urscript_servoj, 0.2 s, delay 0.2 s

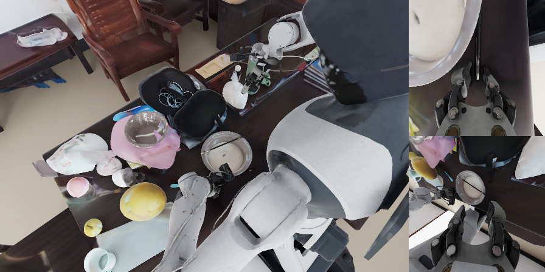R joints -126 41 134 -118 64 29 40, 365 -117 302, 11 44 -89, 15 -89 -42, 50. L joints 81 -28 -44 -115 87 -46 -15, 201 177 14, -3 -50 -86, -97 23 -10, 25. Camera 15 410 982, 38 -33 -87, -65 -76 0
servoj([-2.1952, 0.7147, 2.3471, -2.0530, 1.1151, 0.4995, 0.7047]) # right
rq_move(150) # right
servoj([1.4142, -0.4906, -0.7621, -2.0045, 1.5250, -0.8033, -0.2687]) # left
rq_move(202) # left

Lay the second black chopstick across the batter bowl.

servoj([1.3889, -0.4798, -0.7295, -2.0003, 1.5199, -0.7880, -0.2612]) # left
rq_move(255) # left
